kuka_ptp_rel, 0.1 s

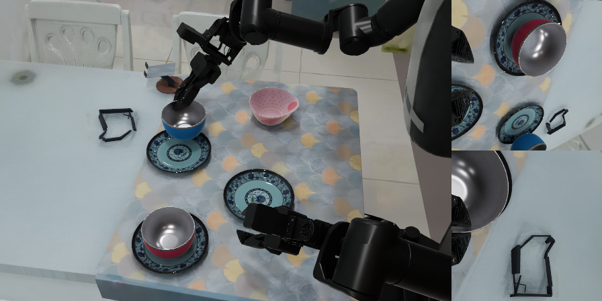R joints -37 -12 12 -77 4 62 36, 650 -182 90, 56 36 -74, 46 -89 -9, 6. L joints 15 25 24 -126 73 69 6, 407 226 130, 64 -49 -59, -15 -83 53, 31. Camera 343 879 995, 11 -70 -70, -99 -15 0

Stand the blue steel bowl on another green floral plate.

R: PTP_REL {A1 -0.55, A2 0.76, A3 0.53, A4 1.67, A5 0.10, A6 -1.18, A7 -0.31}
R: GRIP(0.0)
L: GRIP(32.1)
